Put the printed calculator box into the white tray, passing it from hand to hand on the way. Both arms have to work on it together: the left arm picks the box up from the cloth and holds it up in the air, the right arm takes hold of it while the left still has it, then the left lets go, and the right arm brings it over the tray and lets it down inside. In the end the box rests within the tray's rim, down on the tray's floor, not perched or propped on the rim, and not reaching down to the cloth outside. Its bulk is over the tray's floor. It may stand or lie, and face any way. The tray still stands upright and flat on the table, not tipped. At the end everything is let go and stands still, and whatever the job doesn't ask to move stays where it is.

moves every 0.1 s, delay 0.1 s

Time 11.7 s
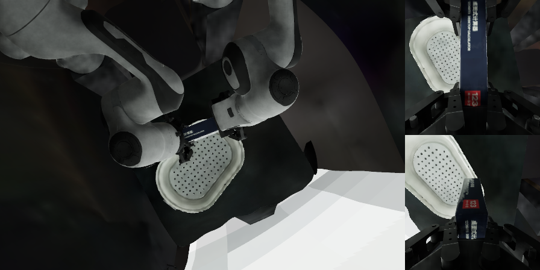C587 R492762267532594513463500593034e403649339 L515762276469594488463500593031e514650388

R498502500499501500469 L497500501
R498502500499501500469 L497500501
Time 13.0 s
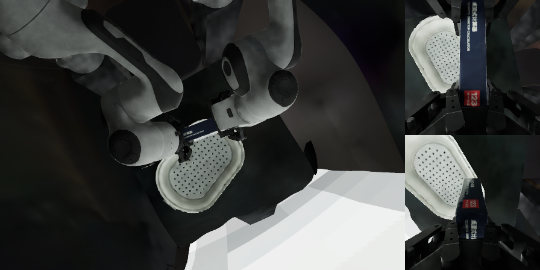C587 R492763267532594511464501593031e403649339 L515762275469594488464500593047e514650387

R501498502 L505486504499500501538
R501497501 L510478506499500500530
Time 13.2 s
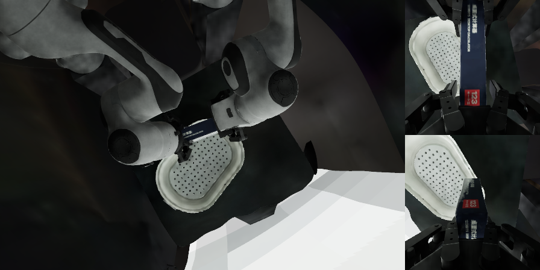C587 R492764267532594511464501593031e403649339 L514761275468594488464500593059e514650388

R502497496501497500490 L522465510500500500521
R502497491501495500490 L533456515500499500513
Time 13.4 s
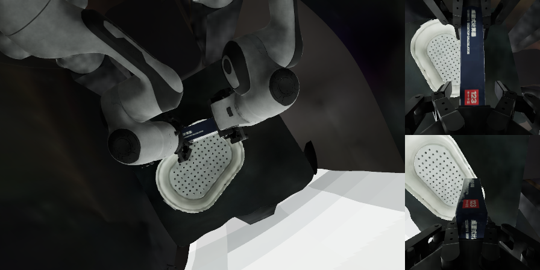C587 R492764267532594511464501593031e403649339 L515758276468594488465500594076e514650390

R503497479501489500490 L542459519500498500505
R503498468501485500490 L544466521
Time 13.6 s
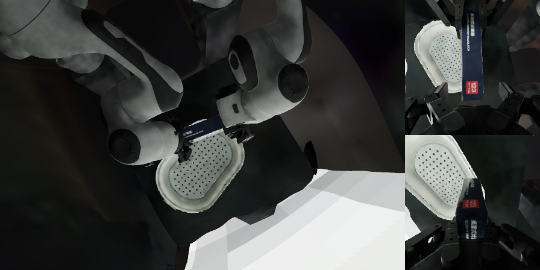C587 R492763267532594511462502593031e403649339 L518752277468594488465500594085e514649393

R503501454502479501490 L537479519
R503505445503475502490 L529490516
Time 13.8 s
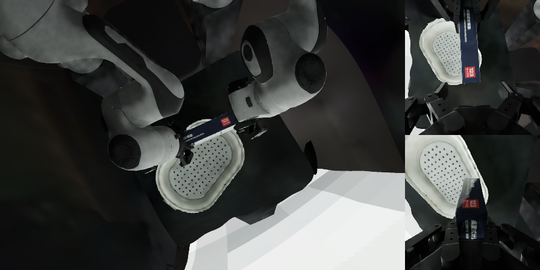C587 R492763263532594512456504590031e405650336 L525746280468594487464500593084e513649397

R504509439504472503490 L519498511
R505513437504471503490 L511502507
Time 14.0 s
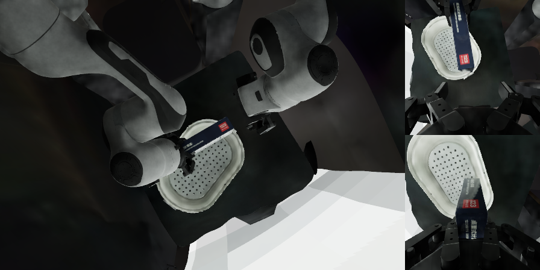C587 R493763254530594516444504582031e410651329 L529743282468594487463500593084e513650399

R505516442504473503490 L507504504
R505517448504475503490 L506504504
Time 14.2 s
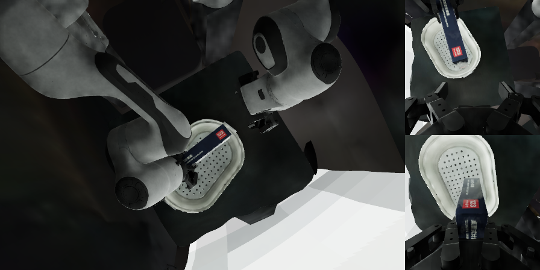C587 R493765248528594518436504577031e413652323 L529743282468594487463500593084e513650400

R504515460504480503490 L506504503
R502512470504484502490 L506504503
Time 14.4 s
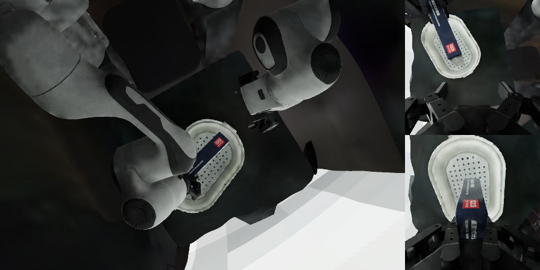C587 R494767241525594522428504569031e418654316 L529743282468594487463500593084e513650400

R500506481504489502490 L506504503
R497501489504493502490 L506504503
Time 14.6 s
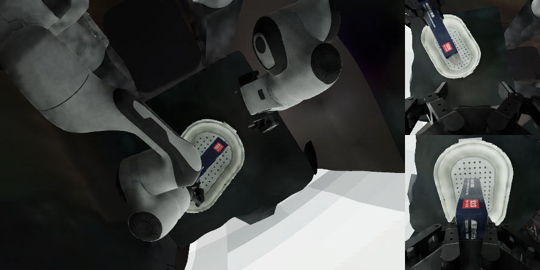C587 R495770237524594523424503565031e421656312 L529743282468594487463500593084e513650400

R496498494503495502490 L506504503
R494496496503496502490 L506503503
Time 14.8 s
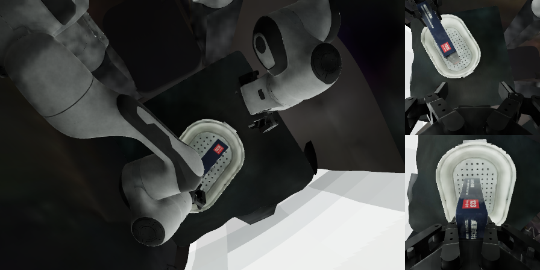C587 R496771236523594524422503563031e422657310 L529743283468594487463500593084e513650400

R494496497503496502490 L504503503
R493497498503497502490 L502503502
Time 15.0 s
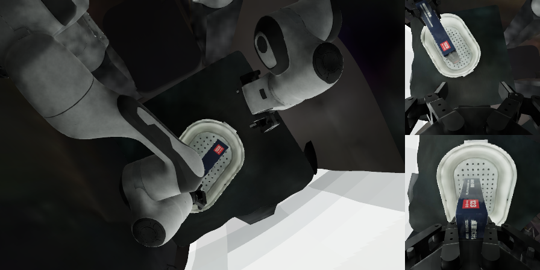C587 R496770236523594524422503563031e422657310 L530744283468594487464500593084e514650400

R493497498503497502490 L501503501
R493497498503497502490 L500503501
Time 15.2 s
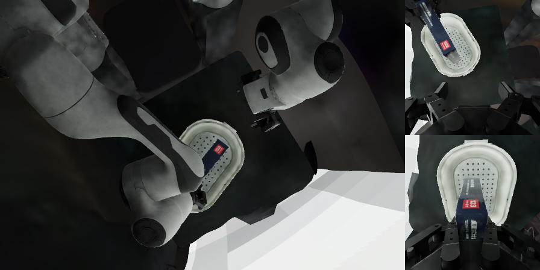C587 R496770236523594524422503562031e422657310 L530744283468594487464500593084e514650400

R493497498503497502490 L500503501
R493497498503497502490 L500503501
R493497498503497503490 L500503501
R494498498503497502490 L500502501
